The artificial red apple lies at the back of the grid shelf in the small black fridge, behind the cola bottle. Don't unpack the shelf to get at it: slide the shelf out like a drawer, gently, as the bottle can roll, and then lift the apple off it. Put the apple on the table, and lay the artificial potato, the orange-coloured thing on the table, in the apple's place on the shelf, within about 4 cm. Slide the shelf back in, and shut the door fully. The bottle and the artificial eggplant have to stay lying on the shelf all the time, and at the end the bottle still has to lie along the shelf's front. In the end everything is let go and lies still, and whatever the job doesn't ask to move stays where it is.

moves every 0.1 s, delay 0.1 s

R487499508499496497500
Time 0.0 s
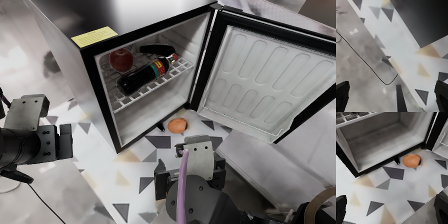C553 R516596289481553583598502521090 L441597295488587548598502520090

R474498515498493494500
R467497519497491493500
R464497523497486489500
R467497525497483488500
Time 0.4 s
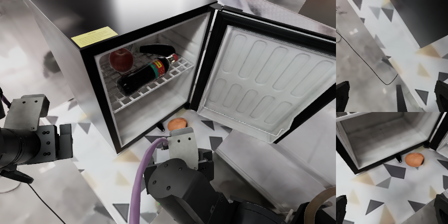C553 R510599293482559579597496526090 L441597295488587548598502520090

R474498526498481486500
R478501525498478484500
R485502524498476483500
R489502523498475483500
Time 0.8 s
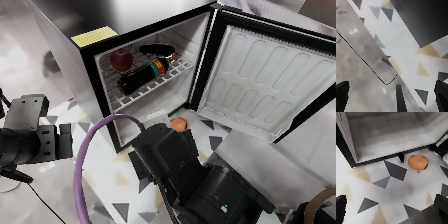C553 R504603302482568572590482539090 L441597295488587548598502520090

R493501523499474484500
R495503524499473485500
R498507524499472485500
R499507525499471485500
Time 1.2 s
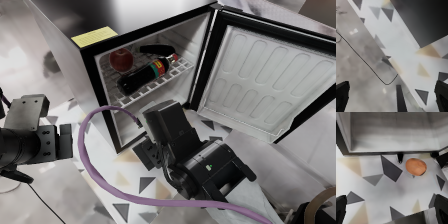C553 R505607310482575564577470557090 L441597295488587548598502520090

R500508525500470485500
R501508526500470485500
R504509526500470486500
R505510527500471486500
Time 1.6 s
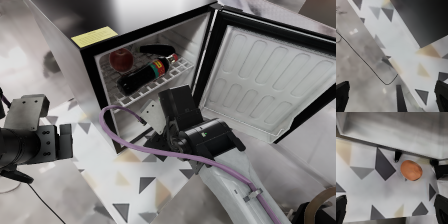C553 R508613319481581555556463574090 L441597295488587548598502520090

R507512528500470486500
R508514527500470487500
R510516527500470487500
R511517526499470487500
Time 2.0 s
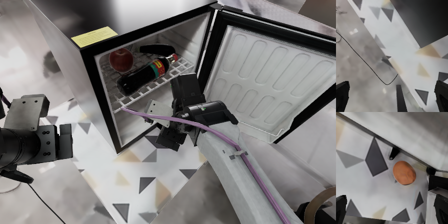C553 R513620327481586547532460586090 L441597295488587548598502520090

R513519526499470487500
R514521526498470487500
R514523527498470488500
R512523529499470489500
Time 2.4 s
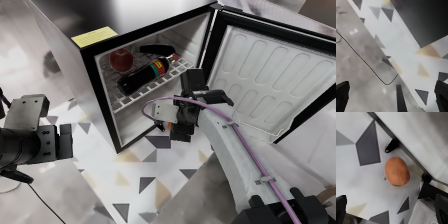C553 R519628336483590539504461592090 L441597295488587548598502520090

R507515521500476493500
R506517521501481495500
R505516521501485496500
R506518524501488497500
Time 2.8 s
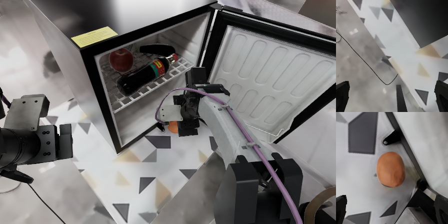C553 R523636343484592535482463591090 L441597295488587548598502520090

R505516519500491498500
R502515511499494499500
R499512506498495500500
R498513503498497500500
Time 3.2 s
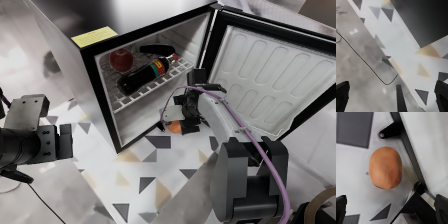C553 R526642349484593534475463590090 L441597295488587548598502520090

R499514501497497500500
R499513500497498500500
R499515497496498500500
R500516496495498500500
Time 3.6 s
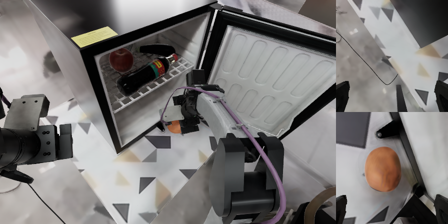C553 R526644350484593534474463589090 L441597295488587548598502520090

R500518494494498500500
R500516494494498500500
R500514494495499500500
R500512494496499500500
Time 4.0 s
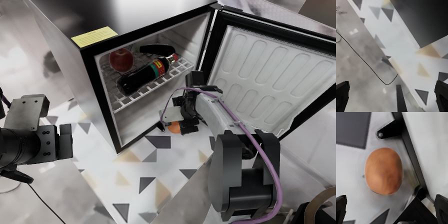C553 R525646351485593533473464589090 L441597295488587548598502520090

R500510494496499500500
R500510493496499500500
R500509494496499500500
R500509493495499500500
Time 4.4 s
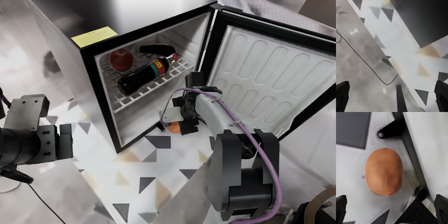C553 R525647351485593533473464589090 L441597295488587548598502520090

R500508494496499500500
R500506494496499500500
R499502496
R499501497
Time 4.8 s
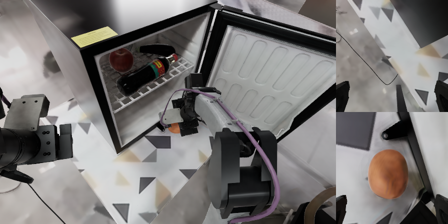C553 R526649350485594530472466590090 L441597295488587548598502520090

hold
hold
R499498501
R499498501
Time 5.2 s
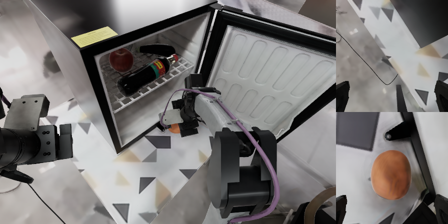C553 R526649349485595529472468590090 L441597295488587548598502520090

R499498502
R500498502
R500498502
R500498502
R500498502
R500498502
R500498502
hold
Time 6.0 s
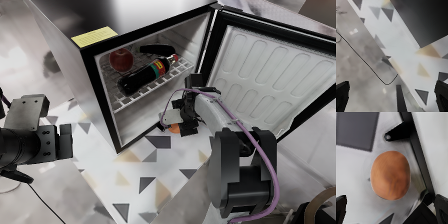C553 R525649349484594529472468590090 L441597295488587548598502520090

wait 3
R502511509503502496500
R504523519505504491500
R504532519504504489500
R501537514502504489500
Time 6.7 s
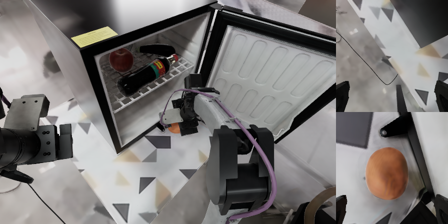C553 R526652352488594531472467590090 L441597295488587548598502520090

R499534510501503492500
R499530509501502494500
R504528510501501496500
R507527509
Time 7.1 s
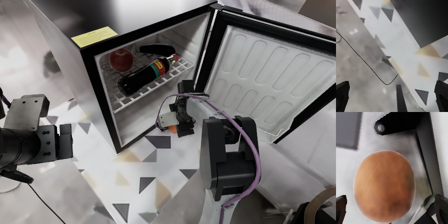C553 R526662356494595531471469591090 L441597295488587548598502520090

R506522506500500498500
R505516504
R503510500500500500500
R501507497499500500500
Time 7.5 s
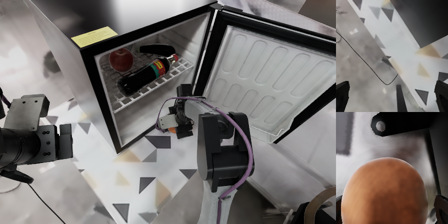C553 R527668358495595530470470591090 L441597295488587548598502520090

R501506496499500500495
R500506496499500500495
R500506496499500500492
R500506496499500500492
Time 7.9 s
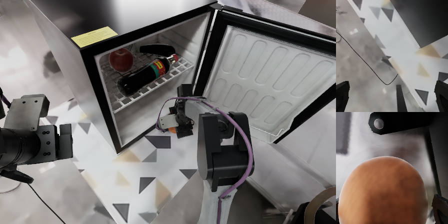C553 R527669358495595530471470591084 L441597295488587548598502520090

R501506496499500500492
R501506496499500500492
R501506496499500500492
R501504497499500500492
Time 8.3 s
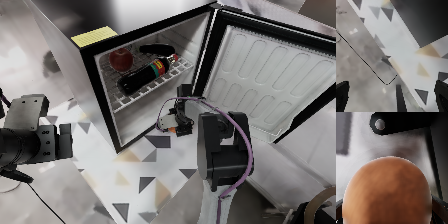C553 R527669357494595530471470591073 L441597295488587548598502520090

R500502498500500500492
R500502498500500500492
R500502498500500500492
R500502498499500500495
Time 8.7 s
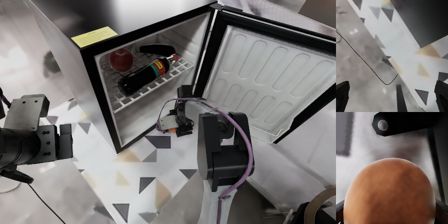C553 R527669357494595530471470591069 L441597295488587548598502520090

R501502497499500500506
R503483489498502500500
R506464481496503500500
R509459469496511500500
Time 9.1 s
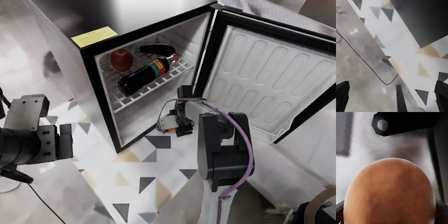C553 R527669357494595529471470591068 L441597295488587548598502520090

R511455463497519499500
R506460464500525499500
R503467469502528498500
R499476473502529498500
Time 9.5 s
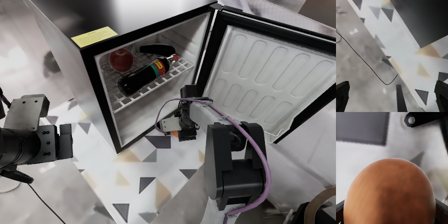C553 R530661345498597525485475596068 L441597295488587548598502520090

R496479475503529498500
R495480478504530499500
R496480479505531499500
R495481480505531498500
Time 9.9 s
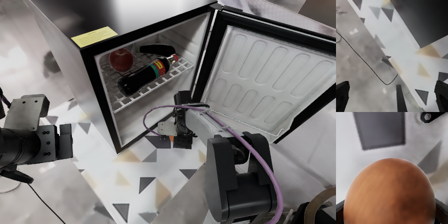C553 R528660336506597522510477597068 L441597295488587548598502520090

R495483480505531498500
R494484480505531498500
R495485479506531498500
R494486480506531498500
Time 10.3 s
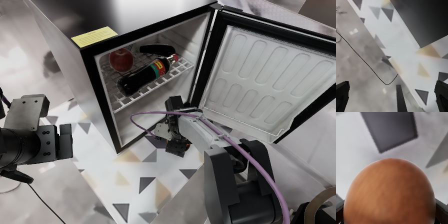C553 R526659329513597519535477591068 L441597295488587548598502520090

R493487481507532498500
R492491482506532497500
R492495482505531496500
R490498484505530496500
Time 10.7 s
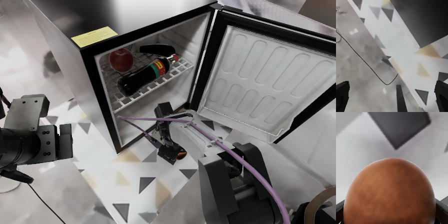C553 R522660322519597516557476578068 L441597295488587548598502520090

R489503485505530496500
R488509493505522497500
R490510500505515497500
R493506506505509498500
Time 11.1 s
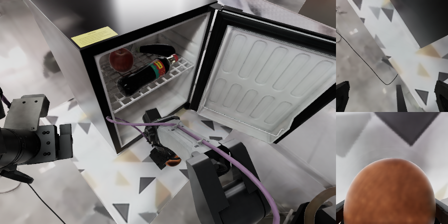C553 R518663317524596512573474563068 L441597295488587548598502520090

R494504510506506499500
R495502511507503499500
R496502510507502499500
R496502509506501499500
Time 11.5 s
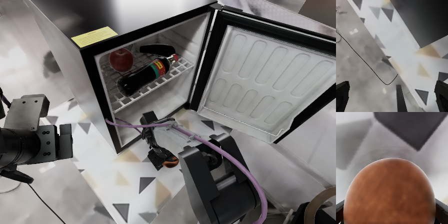C553 R516667317525596511576473559068 L441597295488587548598502520090

R497501509505501499500
R498500507504501498500
R500500504503501497500
R500500502503501497500
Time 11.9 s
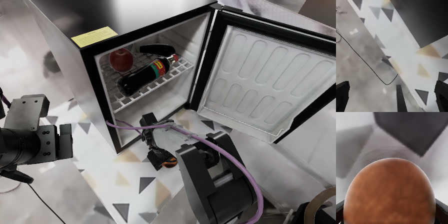C553 R516669318524596512577473558068 L441597295488587548598502520090

R500500502503501497500
R501500502502501497500
R500499502
R501500502
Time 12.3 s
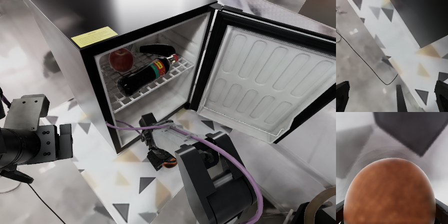C553 R516669318525596513577472558068 L441597295488587548598502520090

R500500502
R500499502
R501500502
R501500502
R501500502
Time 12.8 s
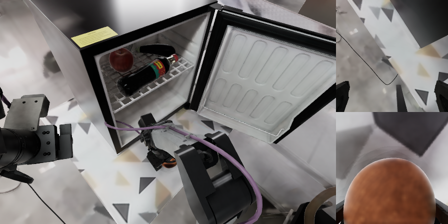C553 R516669318526596514577471557068 L441597295488587548598502520090

R500500502
R501500502501500499521
R501500502501500499521
R501498502501500499514
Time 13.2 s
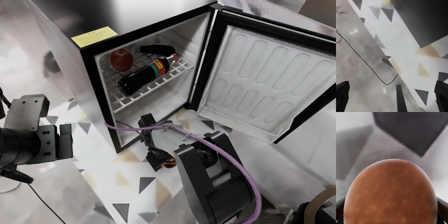C553 R516670318526596513577471557082 L441597295488587548598502520090

R500495503
R499495503
R499495503
R497474497500501500500
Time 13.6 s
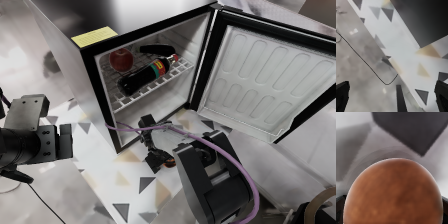C553 R516671318528595513576470557089 L441597295488587548598502520090

R495454491498501499500
R490439490
R488435488499498500500
R493448493503492501500
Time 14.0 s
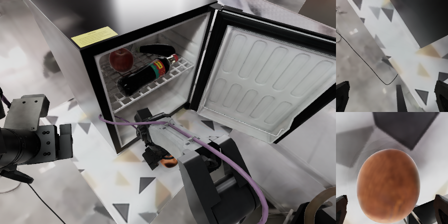C553 R513659318527595514576470557089 L441597295488587548598502520090

R499462498506487502500
R504470509511484503500
R505473519515482504500
R505474526517481505500
